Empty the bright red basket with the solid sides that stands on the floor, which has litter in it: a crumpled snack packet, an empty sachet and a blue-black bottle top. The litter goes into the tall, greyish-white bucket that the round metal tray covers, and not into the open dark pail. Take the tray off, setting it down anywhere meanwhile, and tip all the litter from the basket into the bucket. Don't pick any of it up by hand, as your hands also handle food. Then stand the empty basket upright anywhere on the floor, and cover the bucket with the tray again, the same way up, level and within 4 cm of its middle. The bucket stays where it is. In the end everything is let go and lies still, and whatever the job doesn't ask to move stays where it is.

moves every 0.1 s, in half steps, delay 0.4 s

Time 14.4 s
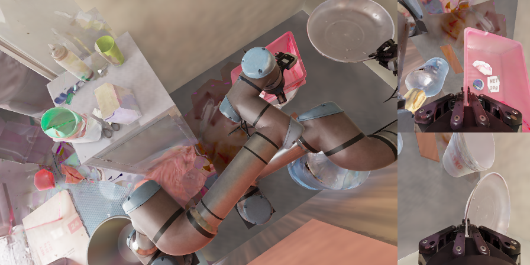C571 R666718401475578557460438568006 L557680348549585518476493597009

L531502526505508477491
L515500514501504487491
L506498506502502494491
L502498504
hold
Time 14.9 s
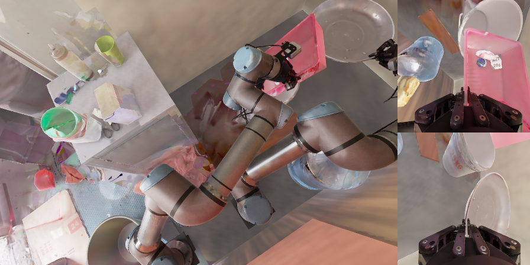C571 R666718401475578557460438568006 L572683361573566517485491598009

hold
hold
hold
hold
hold
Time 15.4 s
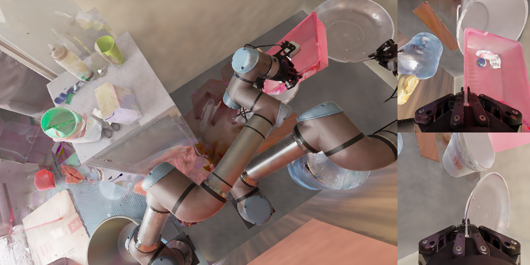C571 R666718401475578557460438568006 L573683362575564517486491599009

hold
L506496509498500485491
L513494517499498468491
L509492527496496446491
L503496533495496429491
L481502530496494417491
L459508524494492411491
L432514514495492410491
L409516506497490408491
L387522500499490407491
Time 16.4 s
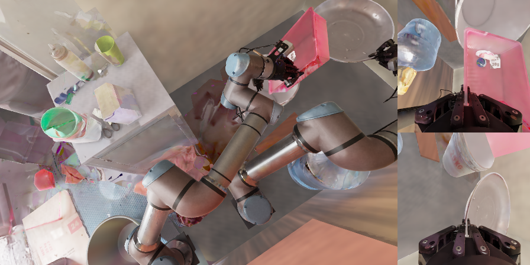C571 R666718401475578557460438568006 L574681367589541518481497598009

L371526494500490406491
L367532490501490413491
L371534487502490418491
L388534486502492433491
L406532488502494444491
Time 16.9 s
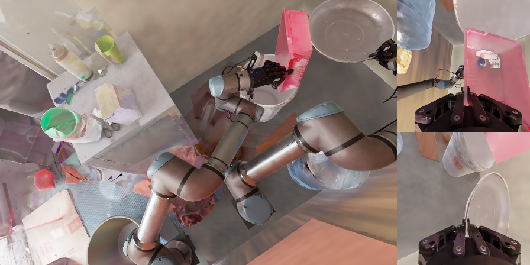C571 R666718401475578557460438568006 L563682369597500524476508597009

L434524492502496463491
L457516494501498477491
L476510497500500488491
L488506497
L494504498
